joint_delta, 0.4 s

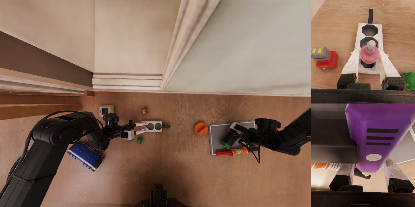R joints -24 128 -48 -41 7 -64, 137 -517 36, -21 -22 -95, 76 -65 -2, 44. L joints -12 138 -56 -71 -55 71, 197 83 61, 2 -93 -38, -100 -3 0, 29. Camera 357 7 605, -3 0 -100, -1 -100 0

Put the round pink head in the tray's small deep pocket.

R499500500504496495456 L500500500500500500471
